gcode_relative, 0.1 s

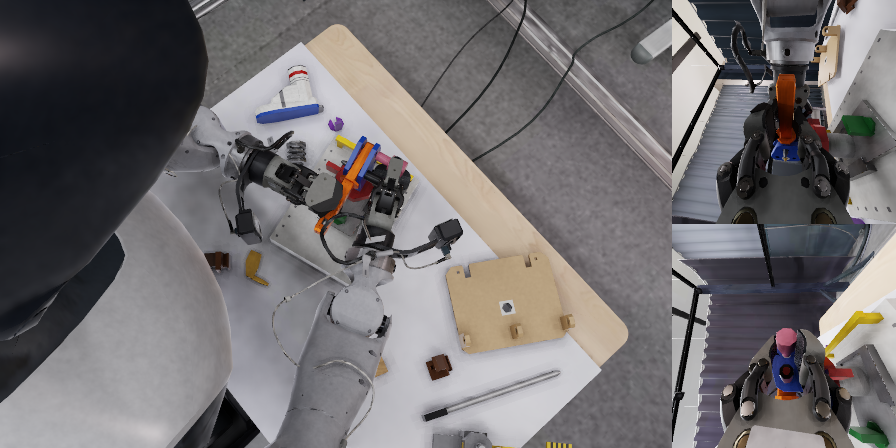R 447 22 144, 83 56 0, 0 1 -100, 25. L 332 37 143, 34 -93 9, 3 -9 -100, 19. Camera 142 -192 1115, 17 20 -96, 76 -65 0

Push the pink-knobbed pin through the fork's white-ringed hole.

T1 G91 G1 X0.4 Y-1.1 Z0.0 A0.0 B0.0 C0.0 S0.0
T2 G91 G1 X0.0 Y0.0 Z0.0 A0.0 B0.0 C0.0 S12.3
